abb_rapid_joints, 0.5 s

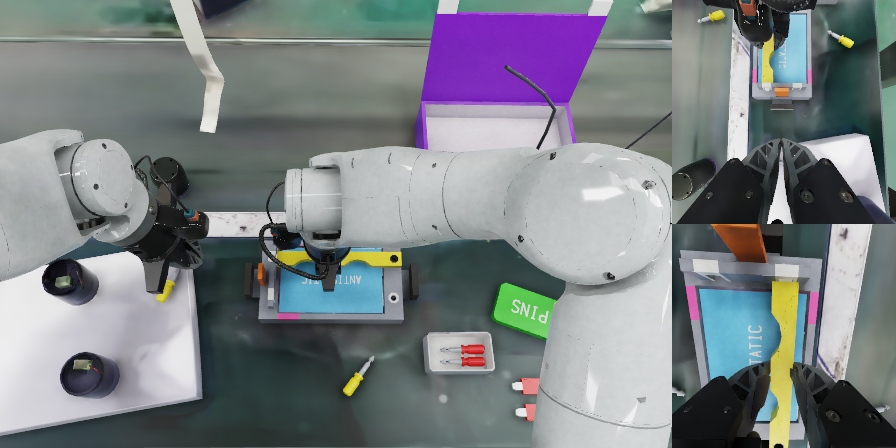R joints 29 -85 -46 -99 90 43 21, 369 4 49, 4 0 -100, 100 2 4, 24. L joints 110 69 -88 -118 -80 -3 -41, 334 203 145, 0 -26 -97, -100 -1 0, 0. Camera 96 -2 859, 38 0 -92, 1 -100 1
T_ROB_R: MoveAbsJ [29.5,-84.9,-46.1,-99.0,90.0,42.7,20.8], vmax, fine, tool0;
T_ROB_R: g_MoveTo 24.1;
T_ROB_L: MoveAbsJ [110.1,69.0,-88.2,-117.8,-80.2,-2.6,-40.9], vmax, fine, tool0;
T_ROB_L: g_MoveTo 0.0;

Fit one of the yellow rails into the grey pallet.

T_ROB_R: MoveAbsJ [29.9,-86.5,-47.3,-97.3,90.1,41.2,23.5], vmax, fine, tool0;
T_ROB_R: g_MoveTo 11.4;
